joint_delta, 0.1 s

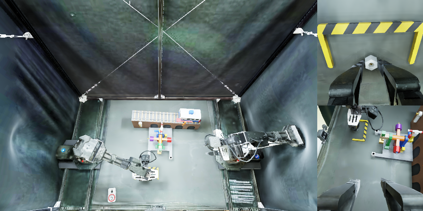R joints 6 -51 36 -1 66 0, -26 -245 291, -6 61 -79, 99 12 1, 33. L joints -19 21 13 0 55 -112, -146 82 21, -1 0 -100, 3 -100 0, 19. Camera -228 7 1228, 44 0 -90, 0 -100 0

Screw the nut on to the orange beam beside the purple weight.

R500526496501498504501 L511441537518478539488
